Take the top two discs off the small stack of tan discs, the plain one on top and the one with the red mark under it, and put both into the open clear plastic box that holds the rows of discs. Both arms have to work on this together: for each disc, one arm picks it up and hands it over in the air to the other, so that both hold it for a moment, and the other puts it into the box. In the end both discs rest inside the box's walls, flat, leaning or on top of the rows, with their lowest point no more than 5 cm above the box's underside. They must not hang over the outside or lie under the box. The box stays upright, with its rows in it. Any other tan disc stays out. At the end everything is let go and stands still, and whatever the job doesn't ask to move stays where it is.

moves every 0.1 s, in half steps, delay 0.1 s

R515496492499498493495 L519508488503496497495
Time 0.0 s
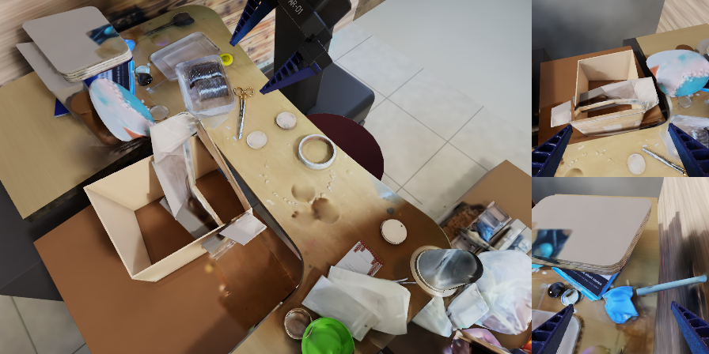C564 R405606431448559438423500564104e486570519 L492575332426557465456497590103e585562396

R528492483498496489495 L536514478504490496494
R553482466494494478484e469496507 L579530456508480490482
R577478451492492467486e457496506 L608544440512474486485
R585474447492488467481 L619552432513470485479
R586476446492488467487 L615554433512470486485
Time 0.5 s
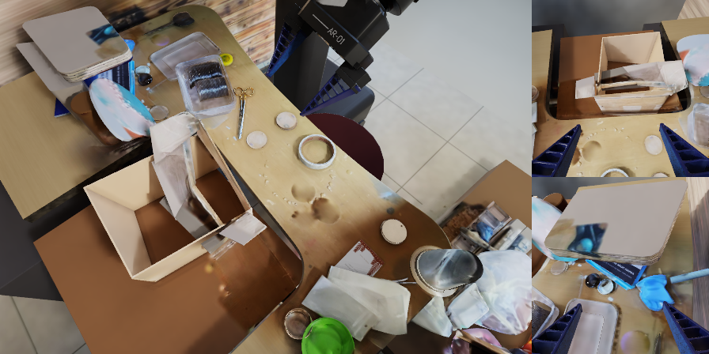C564 R418603424464565433422519560083e481570519 L509582322436565459443495582081e590560397

R585480447490490466480e465496486 L616558435512470486478
R585480445490490466486e459494491 L616560435513470485485
R583486449494488467480 L612564436513470485479
R587486448492488464486 L609566439513470488485
R587488448492490464481e478496482 L602574443513470488478
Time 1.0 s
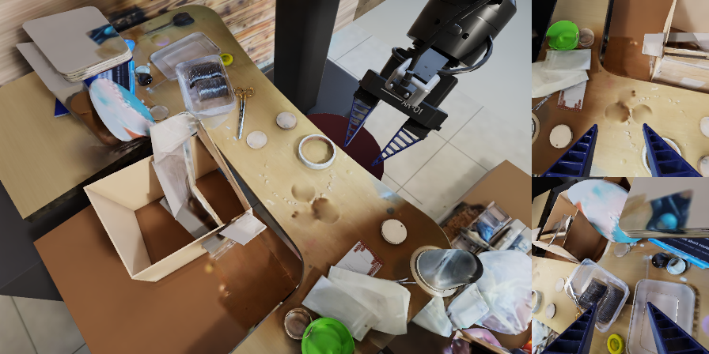C564 R441598410493567426428548550051e474569513 L539598306457577453423495563046e593557394

R586492449492492464487e472494487 L599580442512470486485
R584496450492490467486 L587594450512470486487
R586498449493490466492 L578604458515472487494
R579496453493490469500e487498477 L549598474510484493500
R570498458493492471500e478494488 L529582482503494497500
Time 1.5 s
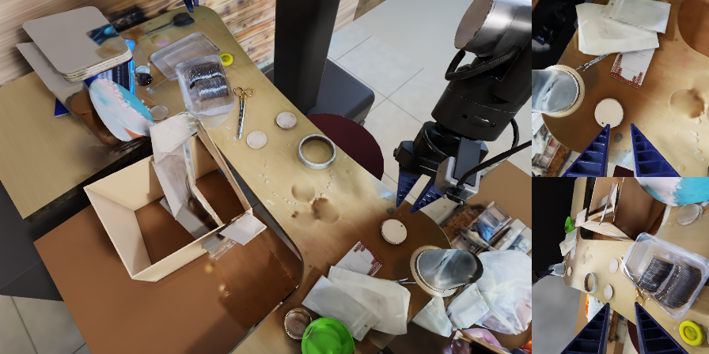C564 R465595396521558421445574539028e473569507 L562621293478586454409500542023e589555387

R545506475498494483500 L513560496
R529504484501496489500 L503540503
R513498491499498493500e484496501 L497516500
R504500496e483496505 L497506500
R496504501
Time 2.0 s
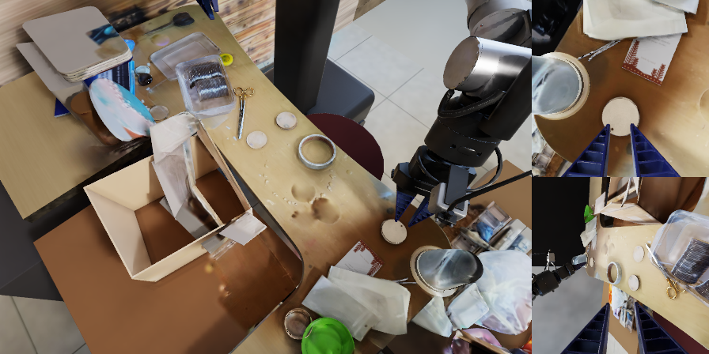C564 R474595391532552421454582535028e469568505 L565632291480587454408500540023e585555385

hold
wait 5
L500504497
L499508493
L499506493
L499506493
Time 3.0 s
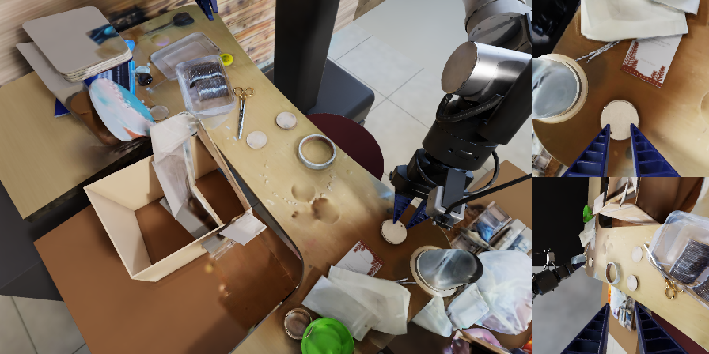C564 R474596391532552421454581536028e468568506 L564634291480587454408500540023e584555384

L500510494
L499510496
L500510497
L500510494
L502508496
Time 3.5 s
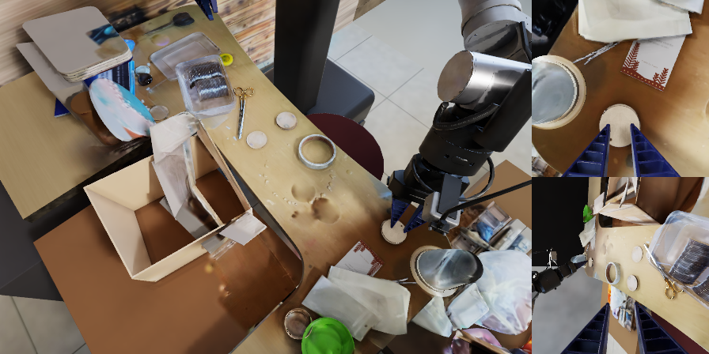C564 R474596391532552421454581535028e468568506 L564636289480587454408500540023e582554382

L500508497
L501510499
L500510500
L500508500
L500508500
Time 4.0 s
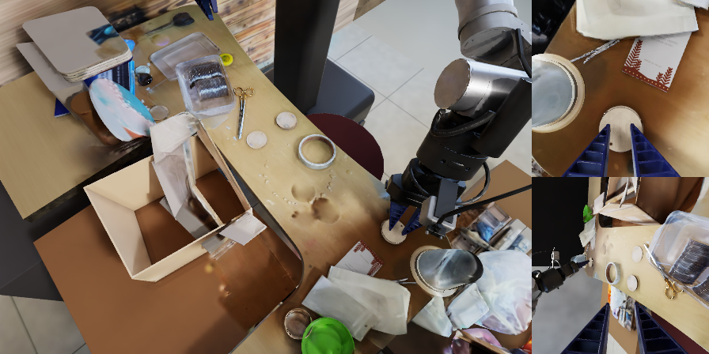C564 R474596391532552421454581535028e468568506 L564639289480587454408500540023e581554381

L500508500
L500506500
L500504500
L500504500
L500504500
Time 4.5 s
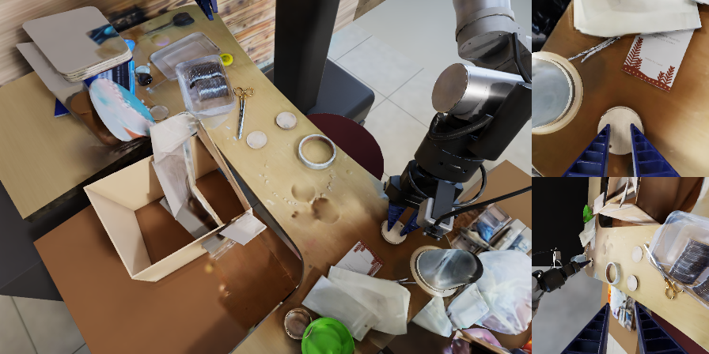C564 R474596391532552421454581535028e468568506 L564640289480587454408500540023e580553380

L500506500
L500500500
L500500500
hold
hold
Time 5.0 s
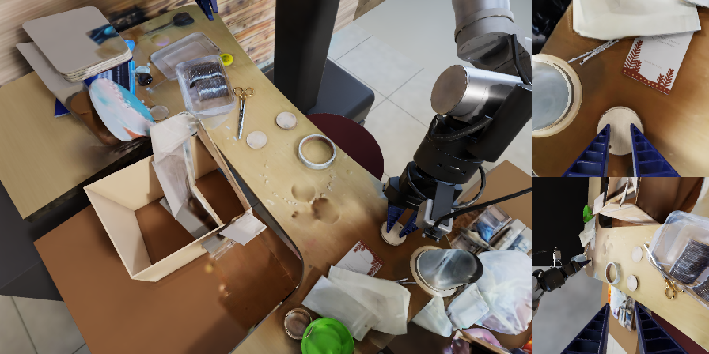C564 R474596391532552421454581535028e468568506 L564640288480586454408500540023e579553380

hold
hold
L501498501500500500536
L501494501500500500536
L503496503500500500522
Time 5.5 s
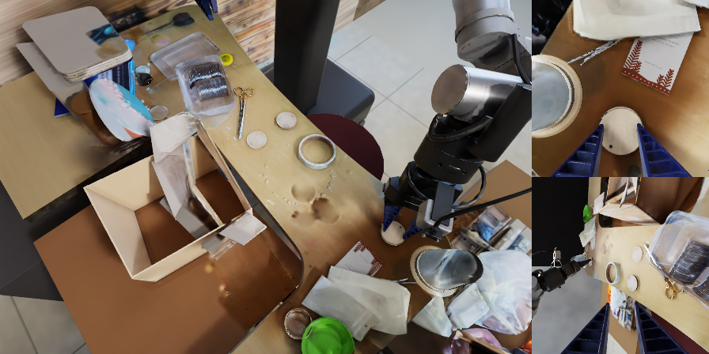C564 R474596391532552421454581535028e468568506 L564640288480587454408500540046e579553380

L503500503
L503506503
L499506501
L497504500
L496502498
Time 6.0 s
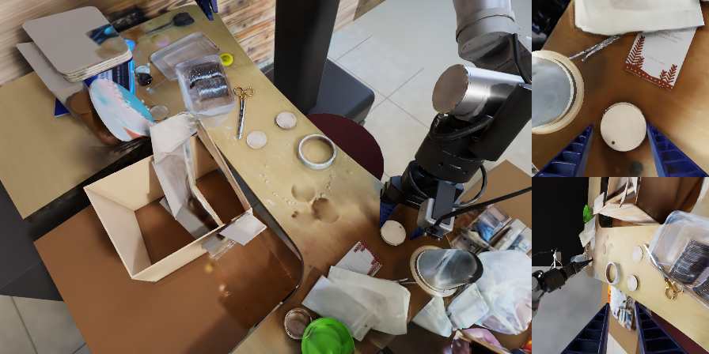C564 R474596391532552421454581535028e468568506 L565640289480587454408500540059e580553380

hold
hold
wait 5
L500498500
L500496500
L503498500500498500495
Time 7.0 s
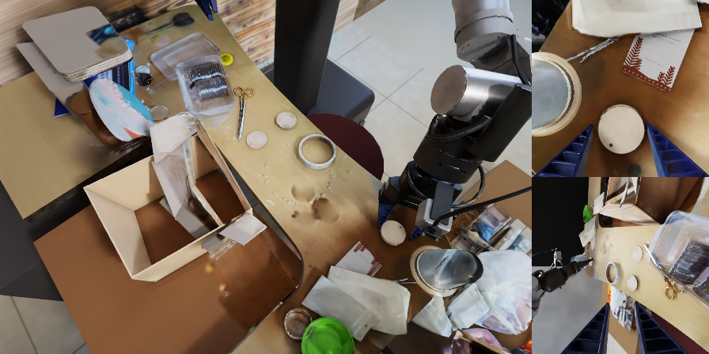C564 R474596391532552421454581535028e468568506 L564640289480586454409500540059e579553380

L504502502501498499495
L503502503501500499495
L501500501500500500495
L503500500500500500495
L501502501500500500495
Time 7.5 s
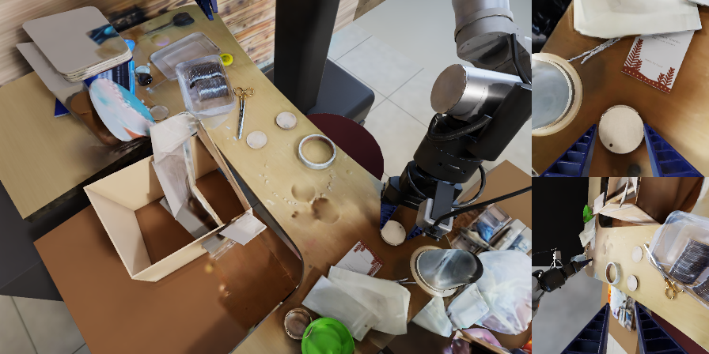C564 R474596391532552421454581535028e468568506 L564640289480586454408500540051e580553380

L501500501500500500495
L500500500500500500495
L500500500500500500495
hold
L500496500500500500508
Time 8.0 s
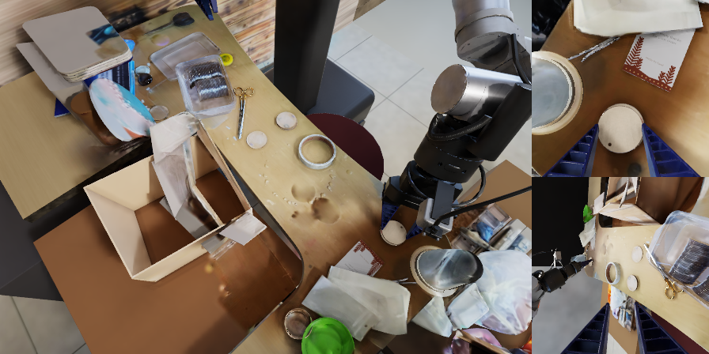C564 R474596391532552421454581535028e468568506 L564640289480587454408500540047e580553380

L500492500
L497488503
L490486504
L484488506
L483490508
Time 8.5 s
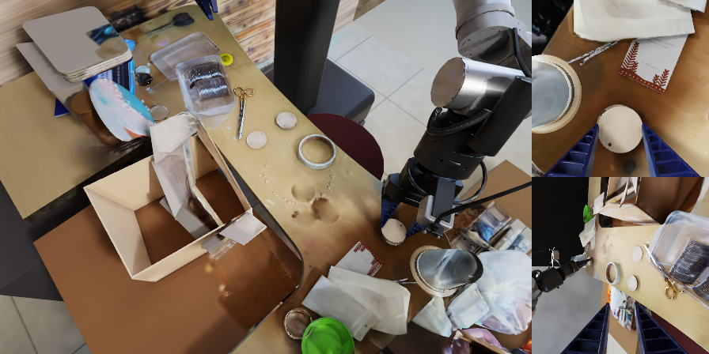C564 R474596391532552421454581535028e468568506 L563638289480586454408500539047e581554381

L490496507
L497500503
L501502504
hold
hold
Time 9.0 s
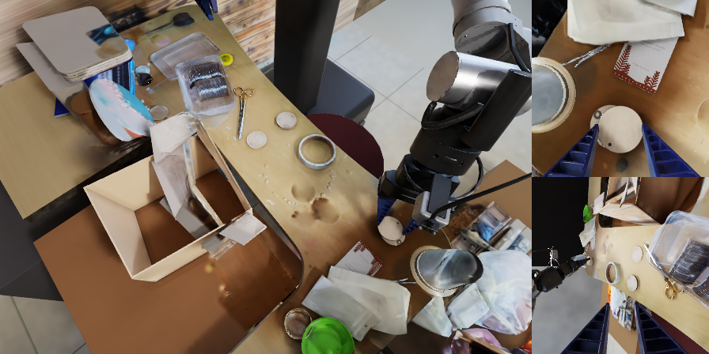C564 R474596391532552421454581535028e468568506 L561637290480586454408500540047e581555383

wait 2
L504502499
L510504496
L513506491
L513506488
L510508491
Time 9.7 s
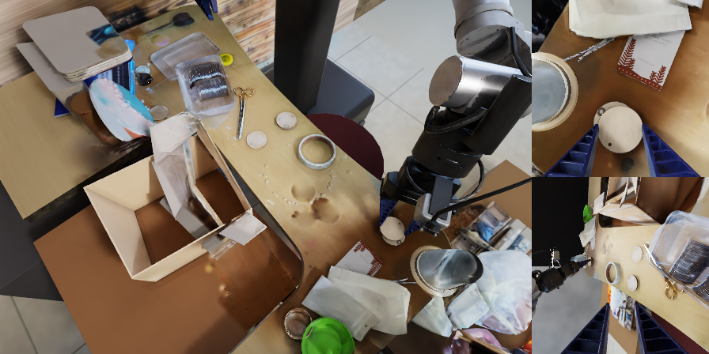C564 R474596391532552421454581535028e468568506 L563639290480587455408500540047e581554382

L507508493
L502504493
L500502494
L499500496499500501514
L500498497500500500509
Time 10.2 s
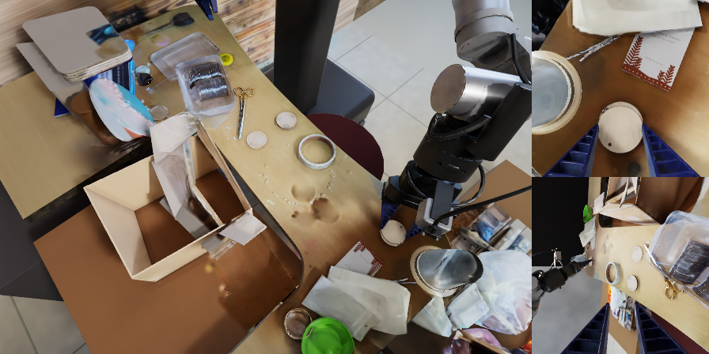C564 R474596391532552421454581535028e468568506 L564641289480587454408500540050e580553380

L500498497
L500496497
L502496496
L500498497
hold
hold
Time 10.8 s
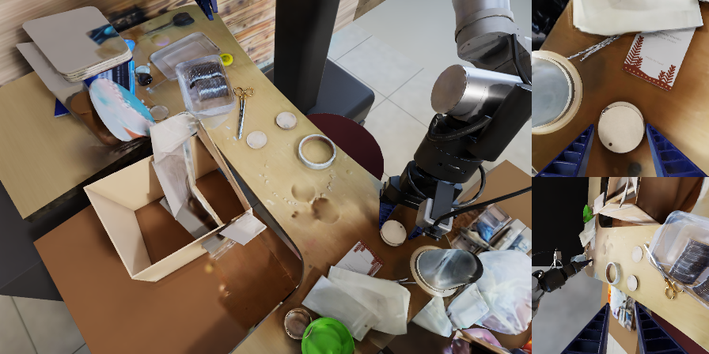C564 R474596391532552421454581535028e468568506 L564641289480587454408500540057e580553380

L499500499
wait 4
L501502499
hold
hold
hold
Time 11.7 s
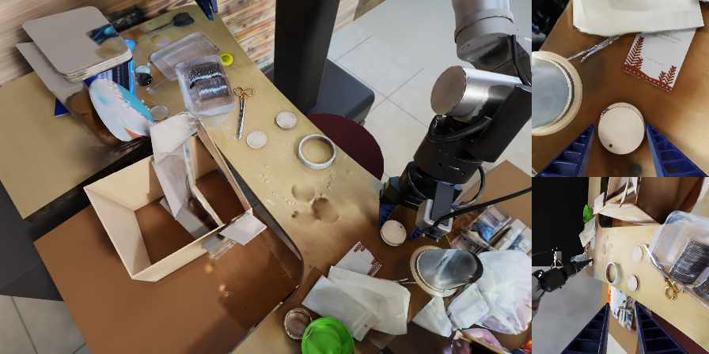C564 R474596391532552421454581535028e468568506 L564641289480587454408500540057e579553380

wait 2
L500500500500500500495
L500500500500500500495
L500500500500500500495
L500500500500500500495
L500500500500500500495
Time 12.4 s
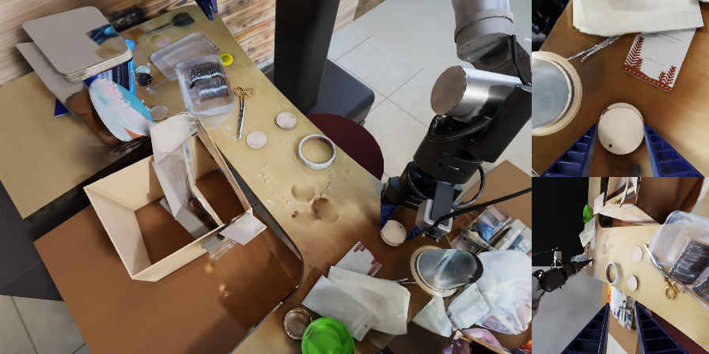C564 R474596391532552421454581535028e468568506 L564641289480587454408500540050e579553380

L500500500500500500495
L500500500500500500495
hold
hold
L500496500500500500508
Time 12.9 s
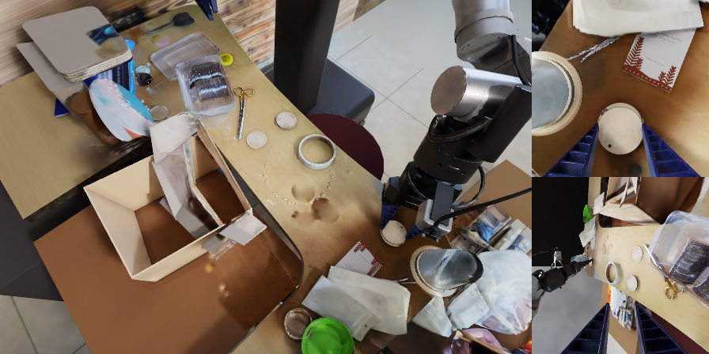C564 R474596391532552421454581535028e468568506 L564641289480587454408500540047e579553380

L500492500
L496490504
L493488507
L485490511
L484494512
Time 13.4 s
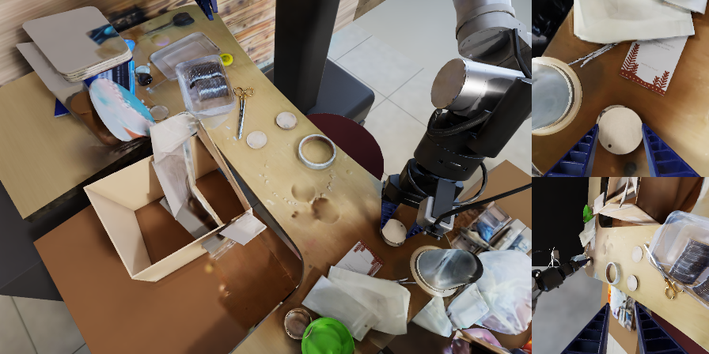C564 R474596391532552421454581535028e468568506 L563638289480586454408500540047e580554381

L490500509
L497502506
L500504506
L500504506
L501504507
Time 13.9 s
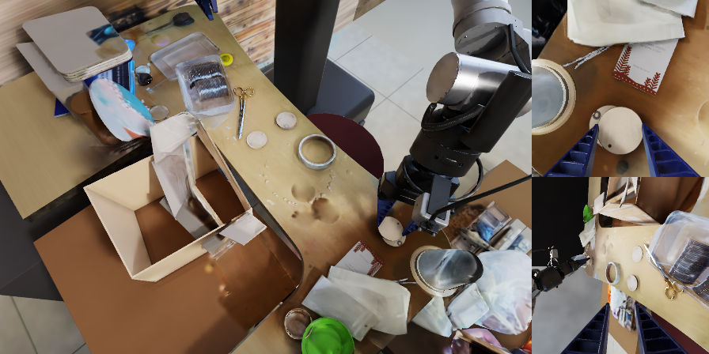C564 R474596391532552421454581535028e468568506 L561637289480586454408500540047e581555382

L503504506
L500504503
hold
hold
hold
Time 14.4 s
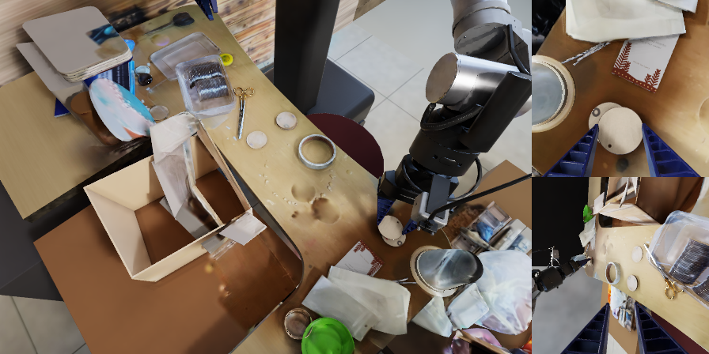C564 R474596391532552421454581535028e468568505 L561637290480587454408500540047e581555383

hold
R507500496 L493484507
R513498491 L487470515501498501500
R525494480499500496500e483494494 L465446542507490505500
R535492471497498494500e479492489 L446426565511484509500
R538500473499496496500 L429424573512484510500
R538498471 L427434577512484510500
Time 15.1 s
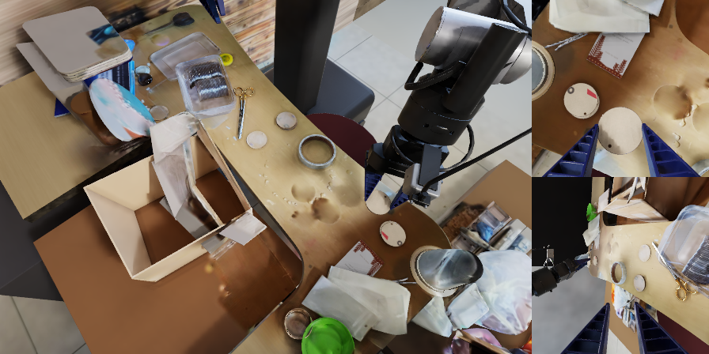C564 R479595387533551421456583535028e466567504 L552626301480589459405493531047e583559390

R537496469499498493500 L422444584512484510500
R540494469499498493500e481492479 L422452587514484509500
R537498469499498496500e474488480 L418456588512484510500
R537502472499496496500 L415456588512484510500
R537502469499498493500 L415462591514484512500
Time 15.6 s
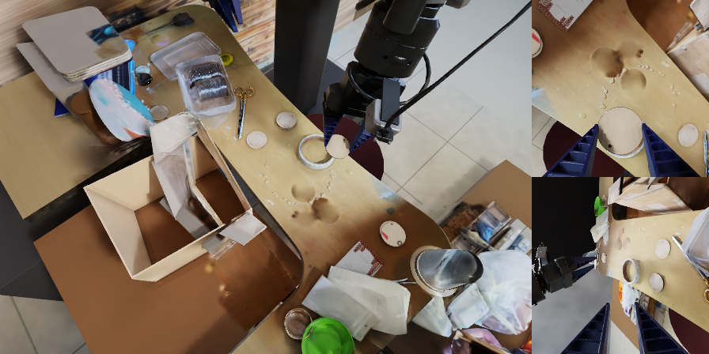C564 R488594379537549421459585533028e464566498 L532613325478592468402481512047e578565397

R537500466499498493500 L416462589514484512500e477510513
R534504466e482488471 L418466594515484511500e483506508
R533506465499498496500e473484470 L419468592514486509500
R528512472499496496500 L427474586511486509500
R522512474 L435476578511488509500e511492482
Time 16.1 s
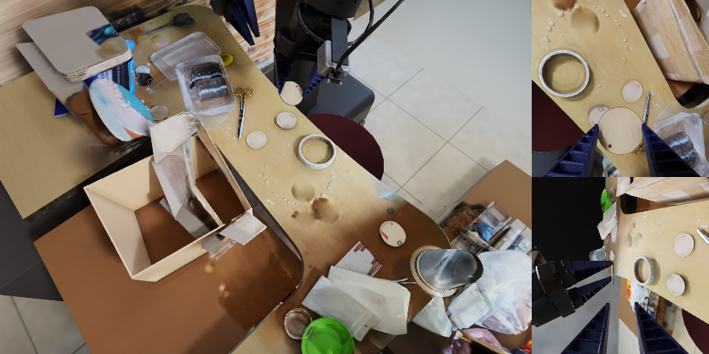C564 R496595370540546421463588532028e463564490 L510605349474594477405471491047e569568401

R515508481 L462484553507492505500e522488474
R509504486499500499500e475486487 L482492530501498501500
R505502493e472486493 L492496515
R501506501 L500500506e509496492
Le509496492
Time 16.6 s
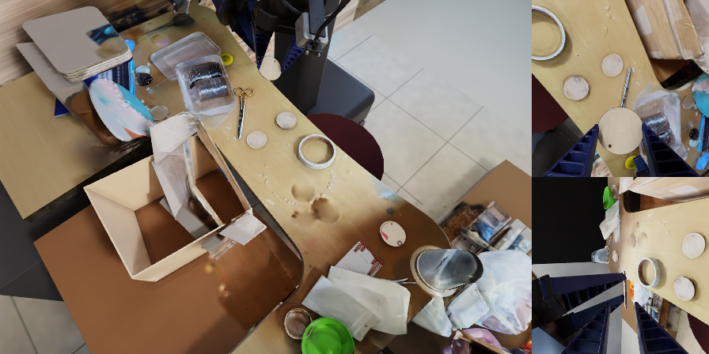C564 R499596367541544420465588531028e461562487 L502602359471594480406468485047e570567399

hold
hold
hold
R505508493
R508516485
R514518477501498499491
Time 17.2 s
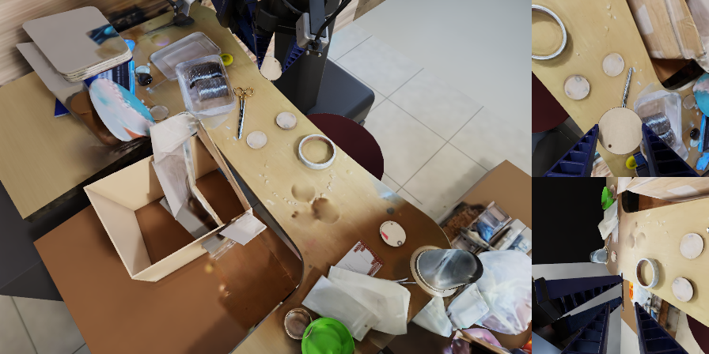C564 R499598366541545420465588531028e461562486 L503602359472594480406468485047e571567399

R514518474501500499491e490482468
R509512481500500500488e481482476
R506510492500498503492
R502506496500500500485
R503500497500500500488
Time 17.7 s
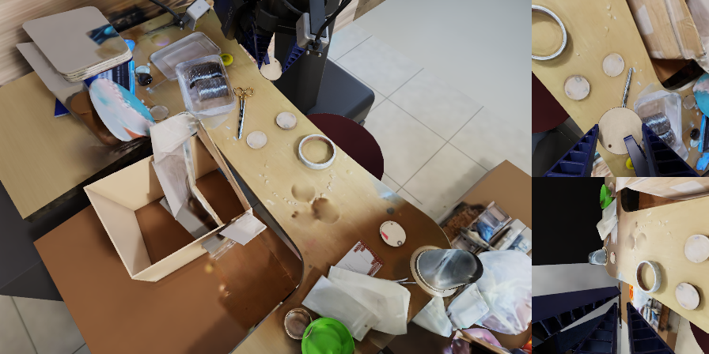C564 R501601361542544421465588531007e460560481 L503602359472594480406468485047e571567398

hold
hold
hold
hold
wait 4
L500498500500500500514
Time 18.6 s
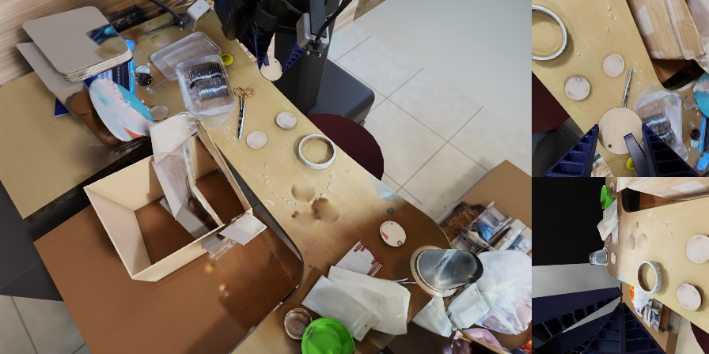C564 R501601361541544421465588531002e460559480 L503602359472594480406468485048e572566398

L500498500500500500512
R497496508 L509494486500500500506e525482471
R489494515e470490514 L518492478e537474461
R459498526508502512499e451480517 L542498451497500497500
R436502534514502525499 L558504433497502497500
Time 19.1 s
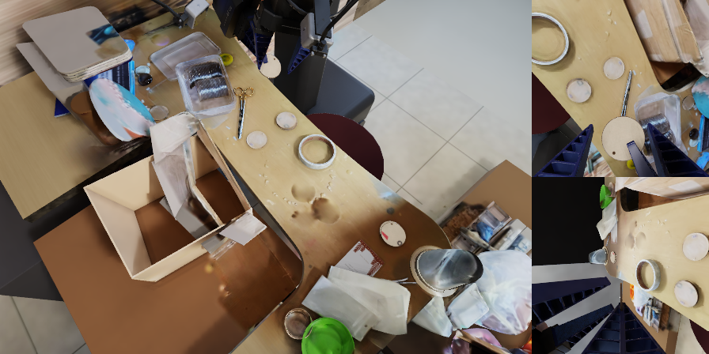C564 R499601364540547421464587533002e457558481 L505600356471594480406468486059e577563393

R421506529521502535499 L578512410490508492500e572454467
R408520524528506542499 L585518404485514489500e580446466
R406526515529506544499 L592526402482516486500
R410538514529504544499 L589530405484516488500
R423548510526506541499 L589534405485516487500
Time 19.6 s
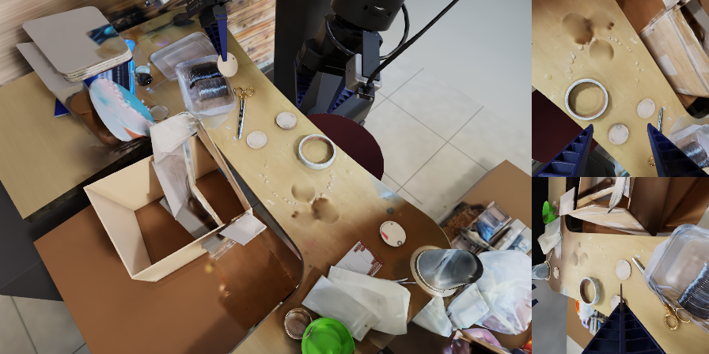C564 R476608371516575435440559553002e448551478 L524604333474593473403474503059e592553387

R444550507524504535499 L589536405485516487500
R471540504517502522499 L588540409485516489500
R484528501509502513499 L588544409485516489500
R496514501505502506499e498486486 L588552412485516487500
R500504500e490484492 L585556412484516488500
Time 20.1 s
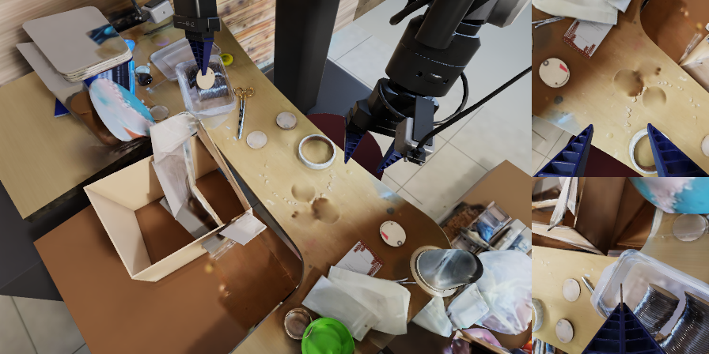C564 R466618372495585448431535563002e451547470 L545614309478590463404486524059e598547385

R497498497 L579566420485516489500
R496500501 L577574424486516488500
L558574445491512490500
L540568464493506493500
L518550484
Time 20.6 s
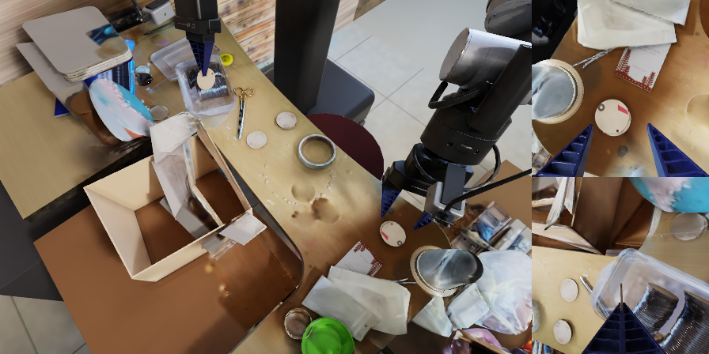C564 R466618372495586449430534563002e450545468 L562631290480587454408500540059e593547380

Re487486498 L510536496
Re487486498 L503516497
L501506501
hold
hold
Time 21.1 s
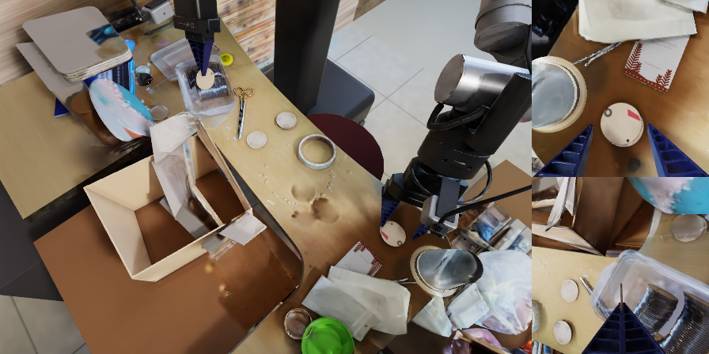C564 R466618372494585448430534563002e449543468 L564637289481587454408501540059e588548378

hold
hold
hold
hold
hold
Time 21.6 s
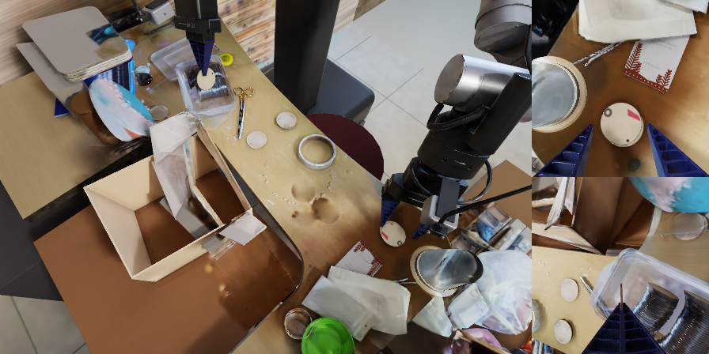C564 R466618372495586449431534563002e449543468 L564637289481587454408501540059e587548378

R503514497 L499504496
R504528496500498500499 L496506493
R506544495 L496512496
R505554493 L499516499
R503550494 L500516500
R500542497 L500512500
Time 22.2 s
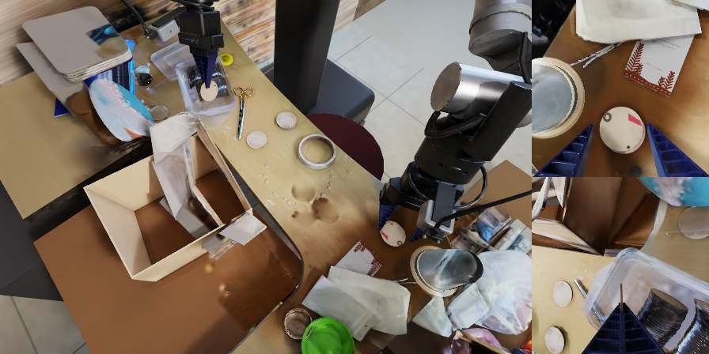C564 R467626370495585448430534562002e453545466 L564640288481587454408501540059e584548377

R500528500 L500508500
R501518501e500494494 L500506500
R503510500e496492496
hold
hold
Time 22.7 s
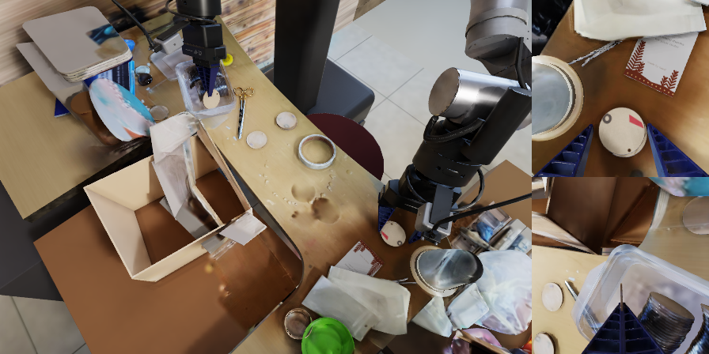C564 R467632370495585448430534563002e455545464 L564641287481587454408501540059e583548376

hold
hold
R500500500500500500514 L500500500499500501495
R500500500500500500513 L500500500500500500495
R501500501500500500509 L501502501500500500495
L500500500500500500495
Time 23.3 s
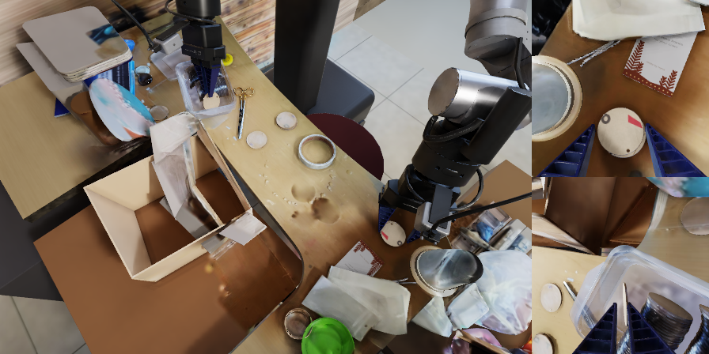C564 R467632370495586448430534563013e455545464 L564641287480586454408501540054e583548376

L500500500500500500495
L500500500500500500495
L500500500500500500495
L500500500500500500495
L500500500500500500495
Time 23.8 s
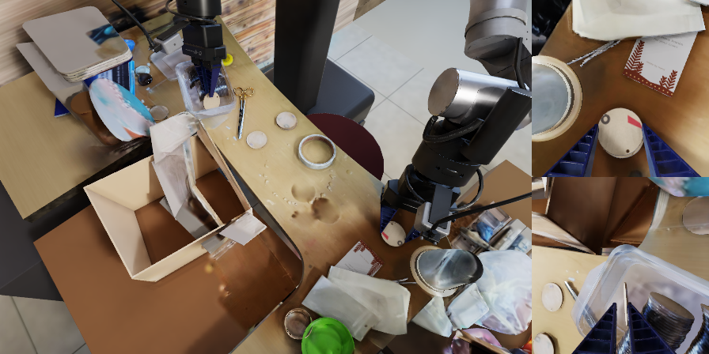C564 R467632370495585448430534563014e455545464 L564641287480586454408501540048e583548376

hold
R499492501 L500496500500500500508
R498484504 L500492500
R500466506 L497488503
R501450507 L493484504
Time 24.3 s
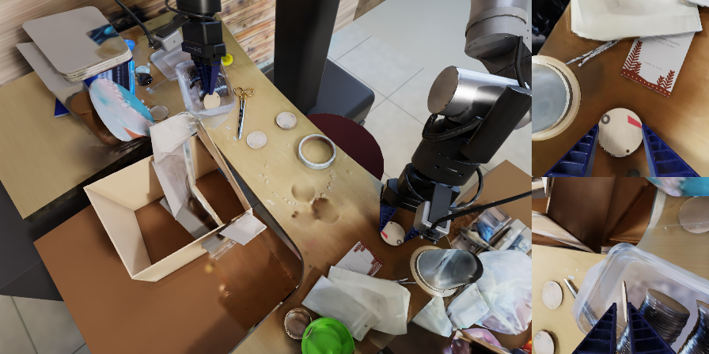C564 R467630371495586449430533563014e453545465 L563641288480587454408500540047e584548377

R503450503 L486486505
R504458502 L484488506
R503476500 L490494504
R500490497
R499496499
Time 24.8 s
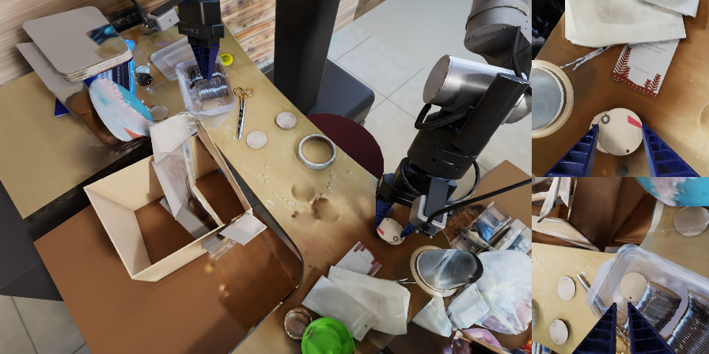C564 R467621372495586449430534563014e449542467 L560638289480586454408500540047e586549378

hold
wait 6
R501492501 L494484508501498501500
R503484503 L487468515
R514468501493498493500 L466442539505492506500
R524456503489498485500 L443424565512484510500
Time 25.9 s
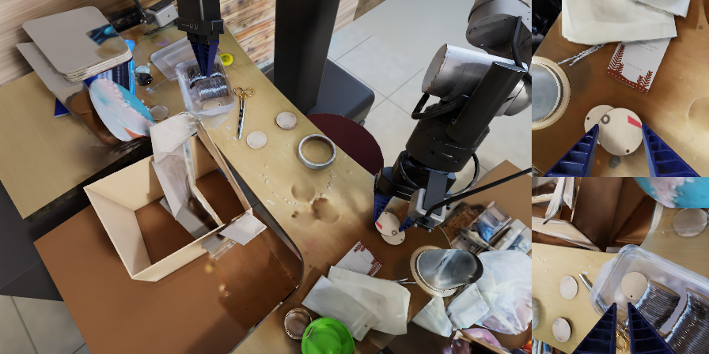C564 R468618373496585448430535562014e447542468 L558634293481587455407498537047e589549380

R532458503485498481505 L427424577512484510500
R541462501484496477505 L421432580512486510500
R544466503484496474500 L418444588514486512500
R541466501483498475500 L418450588514484512500
R545472499483498475500 L418456591514484512500
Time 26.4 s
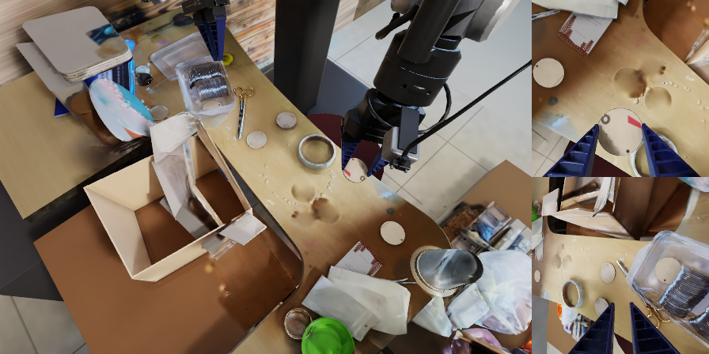C564 R477607373513576437438556554018e442544476 L540617314479591464403486520047e595550386

R548472497483496475500 L415458591512484510500
R548476497484496477505 L413462595514484512500e461534517
R546476494484498477505 L413462595514484512500e457532515
R547480492483498475505 L415464596514484512500
R547484490483498475500 L415466596514484512500
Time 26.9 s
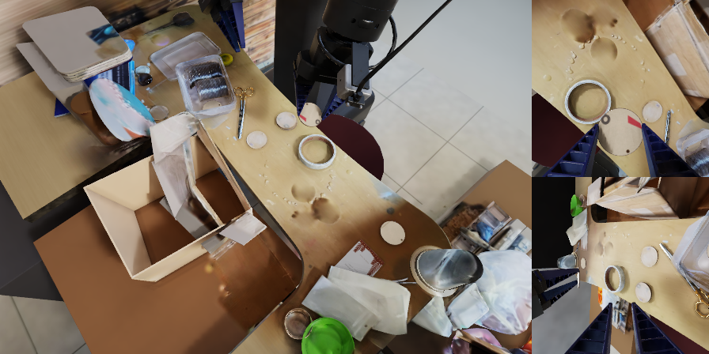C564 R489599371531560426451577542023e443548483 L519608339477593473403475499047e587557390

R543494488485498478500 L425472590512486510500
R540500485488498481500 L434474579511488509500e472506493
R525506488494498487500 L456482556507492507500e494492481
R513510491496498493500 L476488533504498504500
R506506495 L489494515
